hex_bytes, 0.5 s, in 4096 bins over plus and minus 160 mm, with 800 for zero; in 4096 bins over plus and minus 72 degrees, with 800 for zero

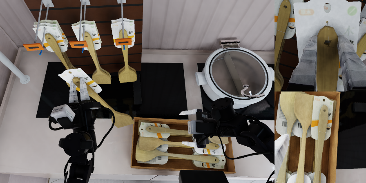R 170 750 197, -72 67 17, 1 -24 97, 100. L -177 545 277, -19 -26 95, 94 -34 9, 25. Camera 1042, 0 91 42, 100 0 0

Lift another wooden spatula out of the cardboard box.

7436B74EC8B28208C50006EA901A897468A19C8FFF
